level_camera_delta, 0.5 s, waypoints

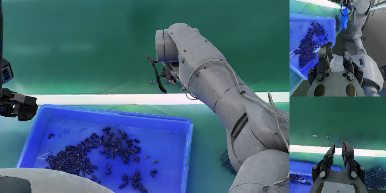R 9 816 570, 0 96 27, 100 0 1, 21. L -355 649 410, 95 31 -1, 31 -95 0, 28. Camera 858, -10 84 54, 99 12 0

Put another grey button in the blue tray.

R499526513500500500499 L500500500500500500501
